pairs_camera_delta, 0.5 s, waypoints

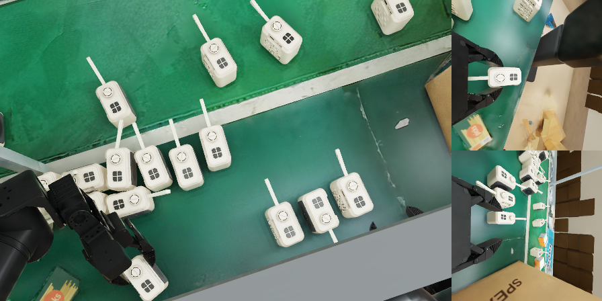R 318 129 1006, -34 -71 62, 92 -39 6, 71. L -176 236 1029, 35 64 69, -80 59 -14, 53. Camera 1150, 0 -16 -99

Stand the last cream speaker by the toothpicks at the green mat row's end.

R: position x=+0 y=+0 z=+0 rotation rx=+0.1 ry=-0.1 rz=+0.0 grip=+1 | L: position x=+165 y=-58 z=+4 rotation rx=+0.8 ry=+3.9 rz=+11.8 grip=-41
